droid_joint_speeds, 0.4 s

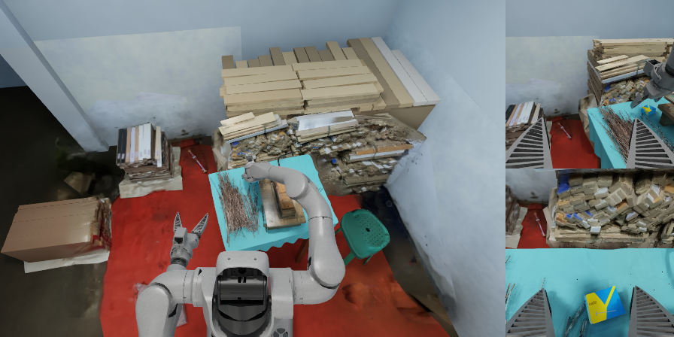R joints 40 -3 -132 -58 144 -19 -34, 695 -21 53, 51 0 -86, 21 -97 12, 116. L joints 127 -1 -8 -164 -6 16 -5, 348 248 254, 94 -2 -33, -3 -100 -1, 119. Camera -130 -29 1353, 55 1 -83, 1 -100 0

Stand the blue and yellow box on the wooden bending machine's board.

[0.05, 0.03, -0.03, 0.11, -0.06, -0.29, 0.19, 0.03, 0.00, 0.00, 0.00, 0.00, 0.00, 0.00, 0.00, 0.01]
